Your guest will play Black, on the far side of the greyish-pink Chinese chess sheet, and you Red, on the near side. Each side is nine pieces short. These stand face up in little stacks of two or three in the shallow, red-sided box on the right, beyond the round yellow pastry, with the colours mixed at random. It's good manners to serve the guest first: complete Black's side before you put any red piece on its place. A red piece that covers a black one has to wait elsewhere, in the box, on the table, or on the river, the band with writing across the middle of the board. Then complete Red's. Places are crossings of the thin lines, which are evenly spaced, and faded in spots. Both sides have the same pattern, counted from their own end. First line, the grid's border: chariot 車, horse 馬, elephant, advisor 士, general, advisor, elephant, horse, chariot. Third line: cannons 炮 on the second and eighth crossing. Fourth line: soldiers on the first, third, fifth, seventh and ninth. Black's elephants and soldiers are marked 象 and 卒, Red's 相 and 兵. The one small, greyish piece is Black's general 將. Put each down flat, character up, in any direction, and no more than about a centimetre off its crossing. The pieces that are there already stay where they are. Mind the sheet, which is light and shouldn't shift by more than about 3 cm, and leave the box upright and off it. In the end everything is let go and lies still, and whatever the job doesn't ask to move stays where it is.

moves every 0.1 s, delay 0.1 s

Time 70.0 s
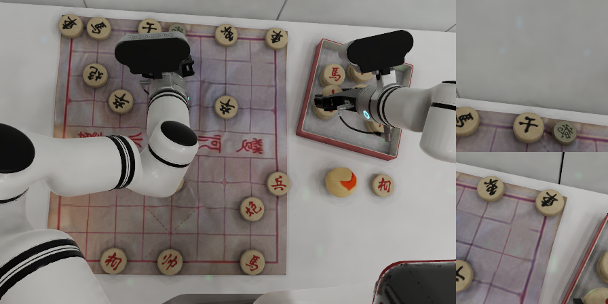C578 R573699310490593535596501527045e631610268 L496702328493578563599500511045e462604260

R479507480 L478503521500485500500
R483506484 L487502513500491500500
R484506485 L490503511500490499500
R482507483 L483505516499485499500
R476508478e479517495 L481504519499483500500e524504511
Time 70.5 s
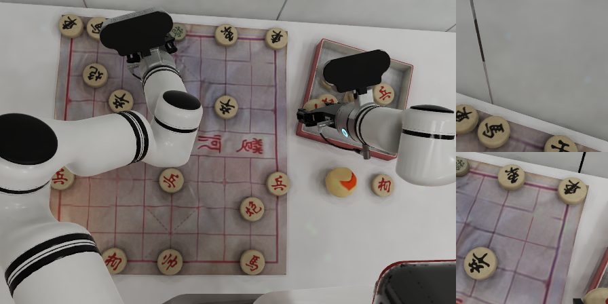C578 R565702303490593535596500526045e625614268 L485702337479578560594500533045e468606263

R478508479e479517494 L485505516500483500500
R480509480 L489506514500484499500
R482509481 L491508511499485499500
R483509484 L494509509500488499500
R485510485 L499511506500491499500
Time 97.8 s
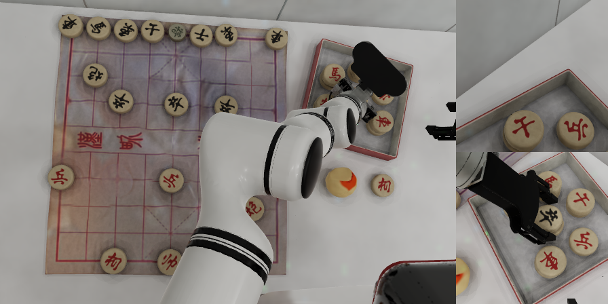C578 R624694300474593525570500572056e670587242 L593712315543582537565500424058e525604265

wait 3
L500500500500500500480
L500500500500500500480
L500500500500500500487
L500500500500500500493
L500500500500500500493
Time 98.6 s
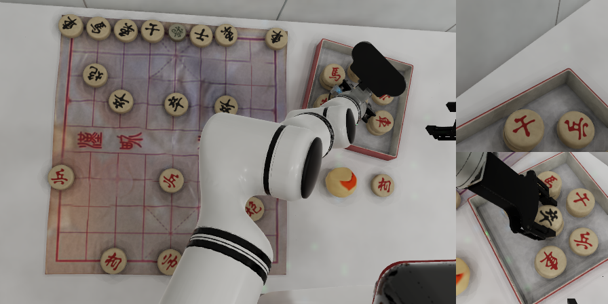C578 R624694300474593525570500572056e670587242 L592712315543582537565500424045e525603265

L500500500500500500493
L500497500
L500495500
L500488501
L500481504
L500474506
L500470506
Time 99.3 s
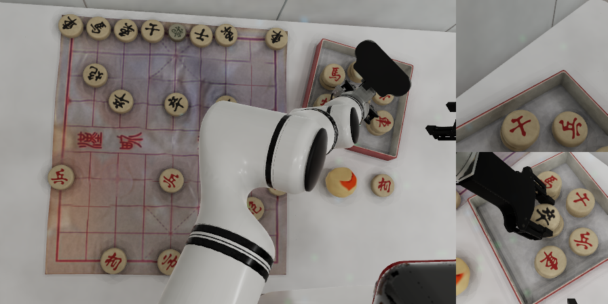C578 R624694300474593525570500572056e670587242 L592708313543583536565499424045e524599266

L501480506
L501490506
L501497502
L501498502
L501498502
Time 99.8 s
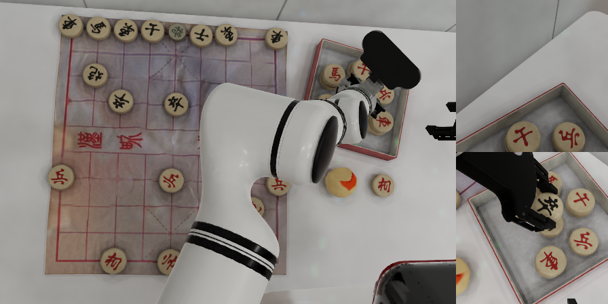C578 R624694300474593525570500572056e670587242 L592702314543582537565500424045e524592268

hold
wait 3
L490500500500499500504
L480500500
L469500502500498500500
L464499504
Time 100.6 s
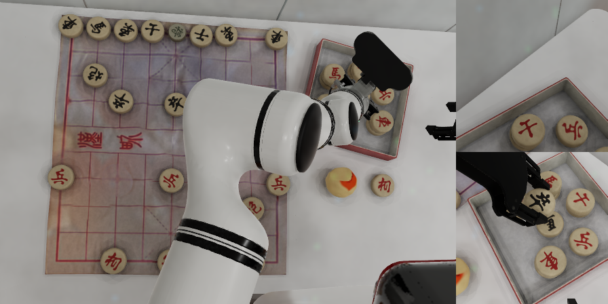C578 R624694300474593525570500572056e670587242 L587702314543582537566499424045e519592270

L467500504501497500500
L467499504501497500500
L465499501500497500500
L461499504500496500500
L462498503501496500500
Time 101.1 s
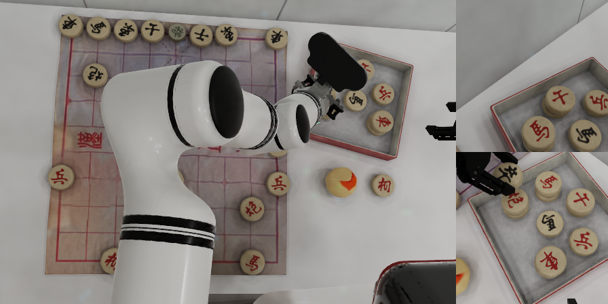C578 R624694300474593525570500572056e670587242 L570702313542582539569500427045e502591273

L462499502501496500500
L462499502500496500500
L461498503500496500500
L461498502500496500500
L461499501500496500500
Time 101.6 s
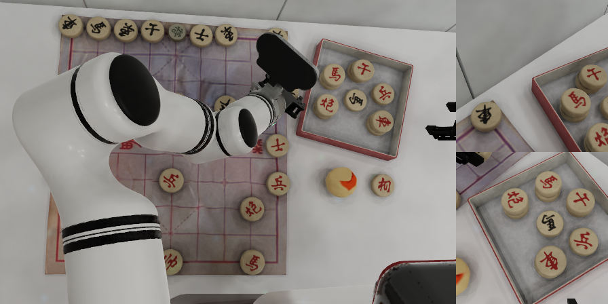C578 R624694300474593525570500572056e670587242 L552701313539582542573500432045e485591272

L462499501501496500500
L461499501501496500500e473496491
L461500501500496500500e474496490
L462499502501498501500
L462501499500497501500
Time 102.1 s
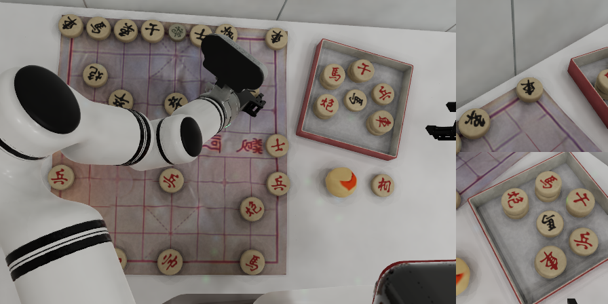C578 R624694300474593525570500572056e670587242 L533700313537582545577500437045e470590267

L462502498499496500500
L462502499499496500500
L460503499500496501500
L461503499500496500500
L461504498499496500500
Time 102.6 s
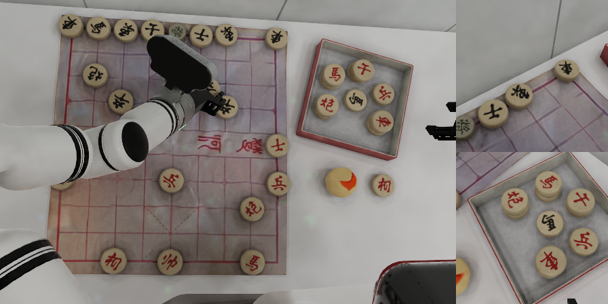C578 R624694300474593525570500572056e670587242 L515701313534581547581500441045e456590258

L458506497499496501500
L460505496500497501500
L460506495499497501500
L460507495499496501500
L461507495499496500500
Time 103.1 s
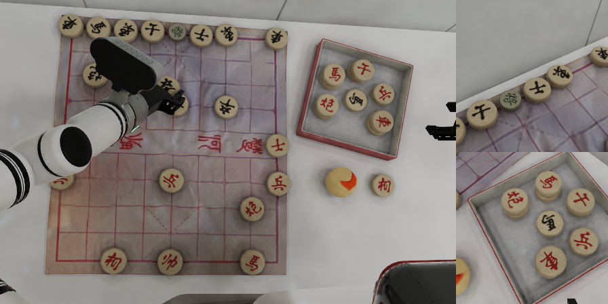C578 R624694300474593525570500572056e670587242 L496702314531581549584500446045e445594245

L461508493498496500500
L460509492498496501500
L464508493499497500500
L465508494499497499500e495519473
L465510491498496499500
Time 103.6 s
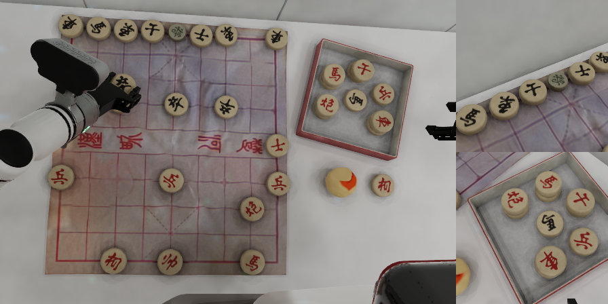C578 R624694300474593525570500572056e670587242 L476703314528581552588501452045e439601231

L469509492498496500500
L470508494498496499500
L469507497499497499500
L479507495
L485508495499498499500
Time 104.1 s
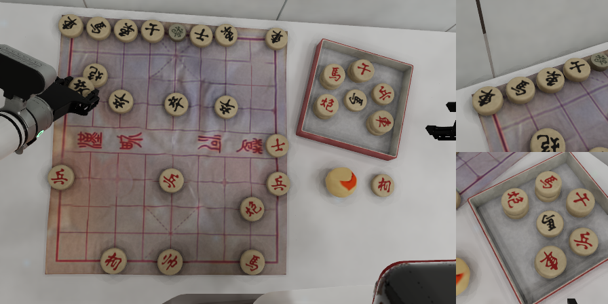C578 R624694300474593525570500572056e670587242 L458706312524582552590501457045e439607224

L484509498
L484509497
L494511497
L498512499
L501512499500499499500
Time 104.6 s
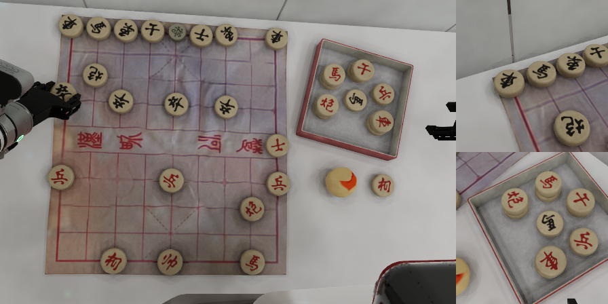C578 R624694300474593525570500572056e670587242 L450710311523582552591501459045e441612224

L502508500
L501507499
L501507500
L504508500
L504508500
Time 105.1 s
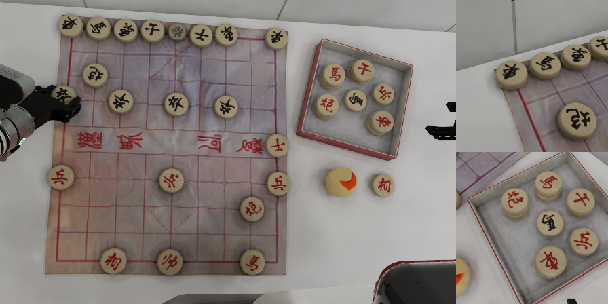C578 R624694300474593525570500572056e670587242 L449714311522582553592501460045e443616225

L504507500
L503503500
L503501499
L502501499
L502501499
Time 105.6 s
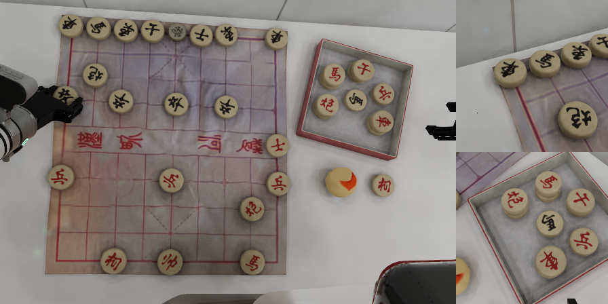C578 R624694300474593525570500572056e670587242 L450716311523582553592501460045e445617226

L502501499
hold
hold
hold
L500501499499500500514
L500501499499500500513
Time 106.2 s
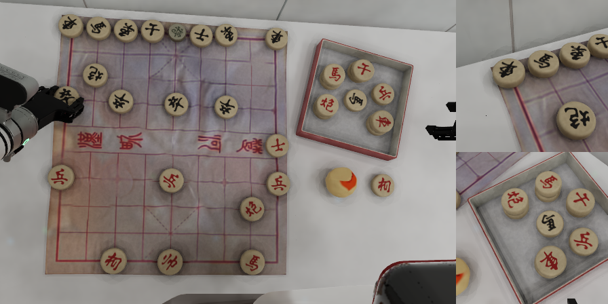C578 R624694300474593525570500572056e670587242 L450716311523582553591500460046e445617226

L499499501500500500509
hold
hold
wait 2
L500494500
L500489500
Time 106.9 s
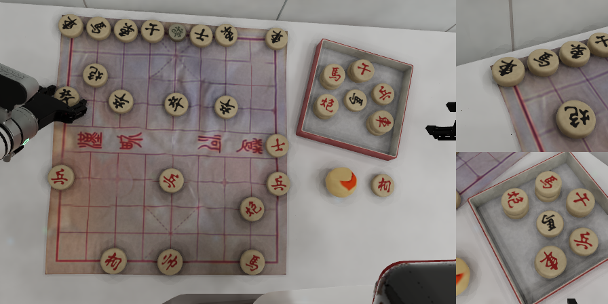C578 R624694300474593525570500572056e670587242 L450716311523582552591500460057e444617226

L497486499
L495485499
R492503503 L501482496
R484506505500501500500 L506481492499498501500
R475508507500501500500 L513484486499497502500
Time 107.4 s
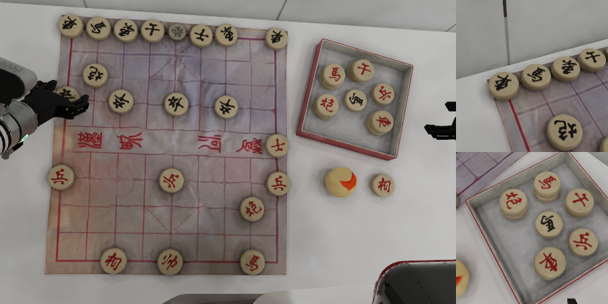C578 R623694301475593525571500571056e669588243 L453708310524582552592498460057e440609223

R472509508 L518486484499497503500
R472508508501499500500 L518488485499497503500
R475511507501501500500 L518489488500497503500
R474514507 L522491488500497502500
R477512505 L520492492500498502500
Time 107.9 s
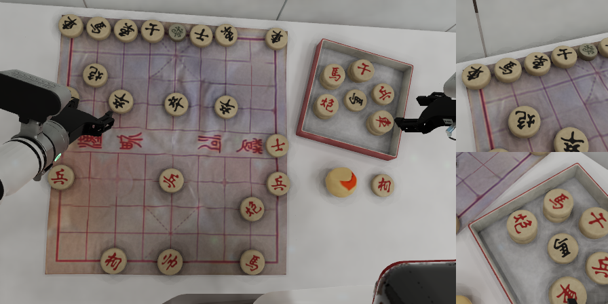C578 R611699305476593527573500568056e663593251 L466703300520585550594498466057e436594224

R479512504500500500500 L518492496501497502500
R483514504499502500500 L519495496501496502500
R485512503e490518505 L518497497500497501500
R488510502500501500500e492516503 L515496500501497500500
R490510501 L514498496500497500500
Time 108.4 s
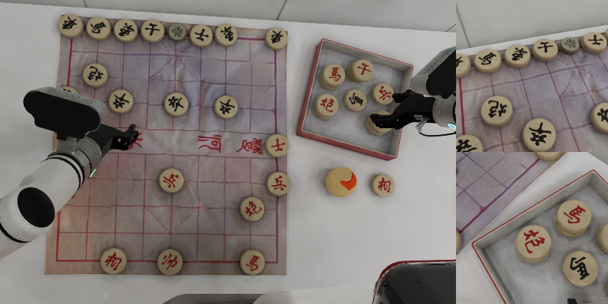C578 R602705307476593527575500567056e657600256 L475702295515586549596500472057e439586236

R492509500 L512501494e508498515
R493507500 L510499498500499500500
R494506500500501500500 L510498500
R496506500 L508499498500499500500
R497507500 L507500496
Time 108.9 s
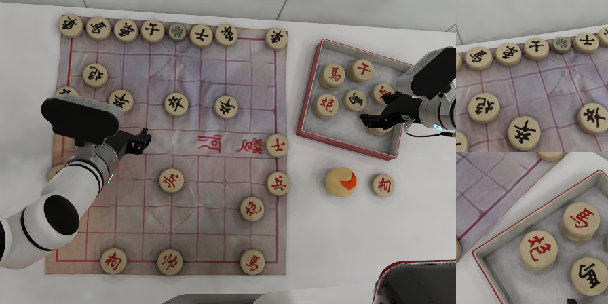C578 R599709308477593528576500565056e655604257 L480702293513586549597500475057e442585242

R497507500 L507500497
R497506499 L507500496
R498504499 L504500497
R499502499 L502500499
R499501499
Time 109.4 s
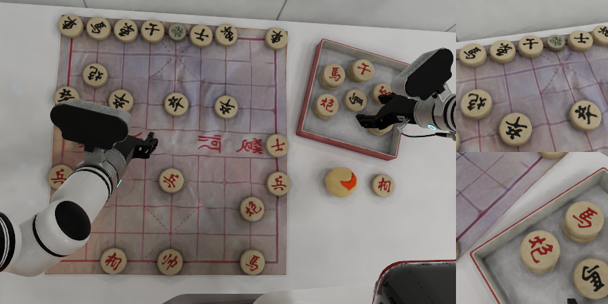C578 R598711308477593528576500565056e653606257 L483702292513586549597500475057e443586243

R499501499
R499501498
R499501498
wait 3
R494500507
R489500513
R489498511
R490501509
R492505510
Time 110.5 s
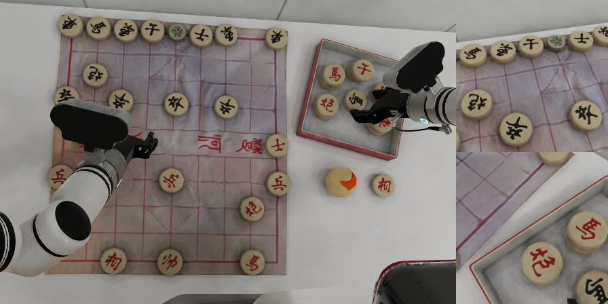C578 R596712311477593527576500565056e650607259 L483702292513586549597500475057e443586243

R491504508
R492502506
R495503505
R496505503
R497506502
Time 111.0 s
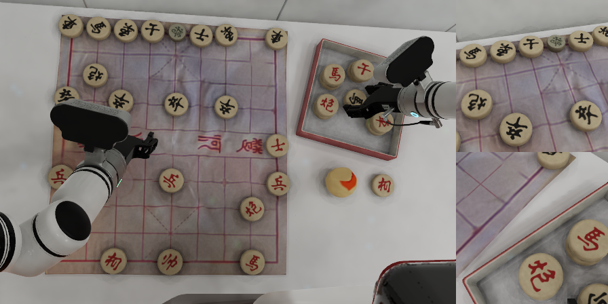C578 R593714314477593527576500565056e647610261 L483702292513586549597500475057e443586243

R498506501
R499505501
R499503500
hold
hold
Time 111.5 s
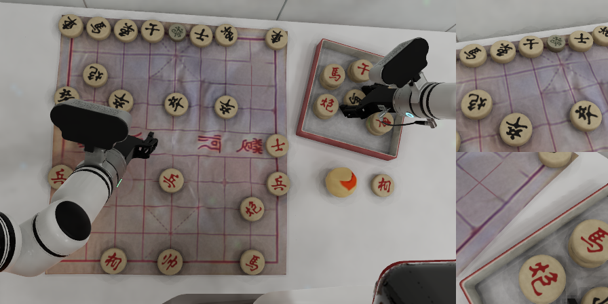C578 R592717315477593527576500565056e645611261 L483702292513586549597500475057e443586243

hold
R500500501500500500481
R500500501500500500481
R500500500500500500488
R499500500500500500492
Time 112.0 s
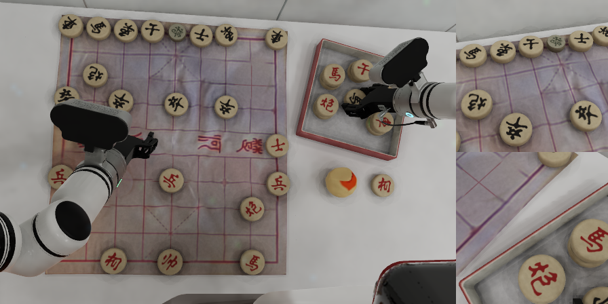C578 R593717315477593527576500565045e645611261 L483702292513586549597500475057e443586243

R499500500500500500492
R500500500500500500492
R500497500
R500495500
R501487502
R502480503
R502473504
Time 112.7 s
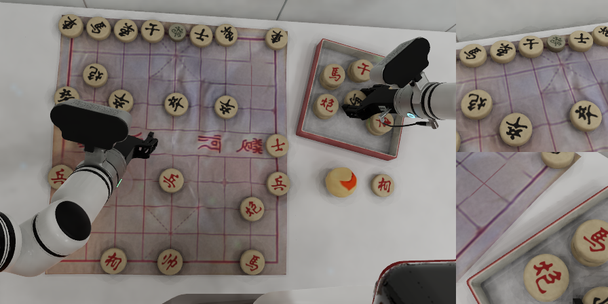C578 R592714314477594526576500566045e646609261 L483702292513586549597500475057e443586243

R503470504
R502480504
R502492504
R502498501
R501499502
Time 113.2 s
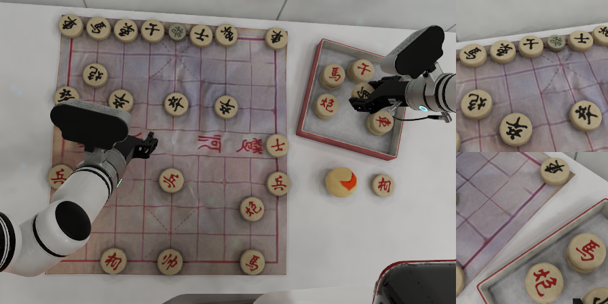C578 R592705314477593527576500565045e648604262 L483702292513586549597500475057e443586243

R501499502
R501499502
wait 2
R491499498500499500504
R482499494
R470499489500496500500
R466500487500494500500
R469499489500495500500
R469499489500495500500
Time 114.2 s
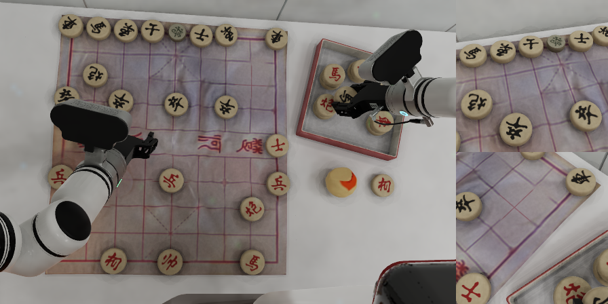C578 R581704311476593527573500568045e643605265 L483702292513586549597500475057e443586243

R467498488500495500500e483510505
R463498486499495500500e480512505
R463499486499495500500
R463499487500494501500
R464499488500494501500
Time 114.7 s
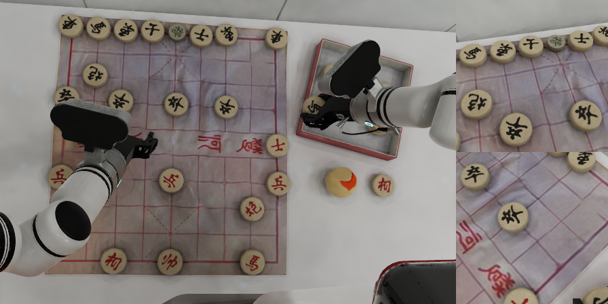C578 R565703305474593524567500574045e634608268 L483702292513586549597500475057e443586243

R464501487500495500500
R463503486500495500500
R463504485500494500500
R465505486500495500500e471513499
R464506486499495500500e471514497
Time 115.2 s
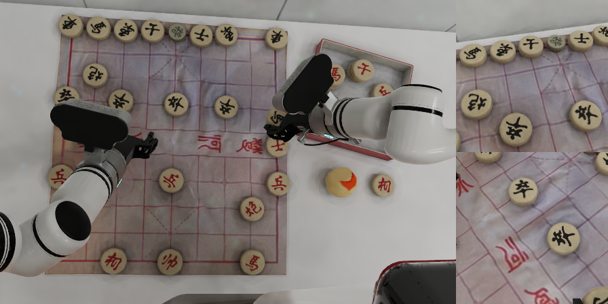C578 R547704300472593522561500579045e620611270 L483702292513586549597500475057e443586243

R467506486499495500500
R467506486500494500500
R465508486500493500500
R474506488499495501500
R477506489499496501500
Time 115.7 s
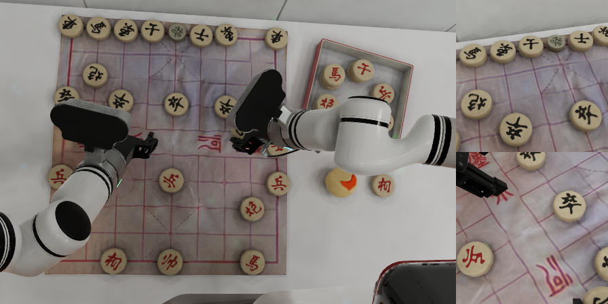C578 R532707294470593519553500585045e607615268 L483702292513586549597500475057e443586243

R479508493500497500500
R479507490500496501500
R486509492
R493512495
R495512496
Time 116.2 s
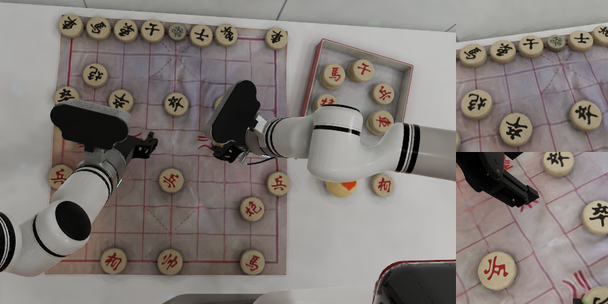C578 R524711292469593518550500587045e599617266 L483702292513586549597500475057e443586243

R495509496e491498499
R497508496e493496500
R498506498
R500507499
R499508498
